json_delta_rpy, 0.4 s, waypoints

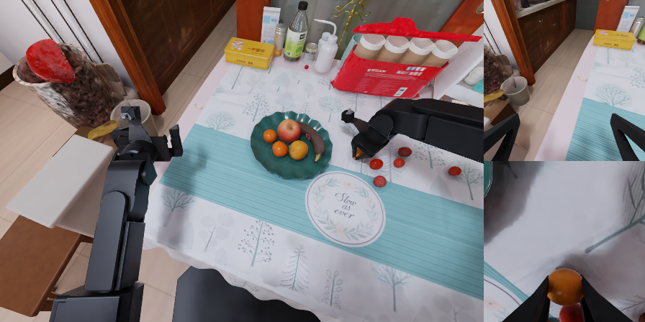R 560 -335 17, -1 0 -100, 60 -80 0, 29. L 559 235 140, 94 0 -34, 0 -100 0, 99. Base. Camera 217 23 568, 50 0 -87, 0 -100 0

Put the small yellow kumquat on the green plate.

{"right": {"position": {"x": 9.2, "y": -8.1, "z": 23.2}, "rotation": {"roll": -0.1, "pitch": -0.3, "yaw": 0.4}, "grip": 0.24}, "left": {"position": {"x": 0.6, "y": -1.0, "z": 0.1}, "rotation": {"roll": -0.1, "pitch": -0.2, "yaw": -0.2}}}
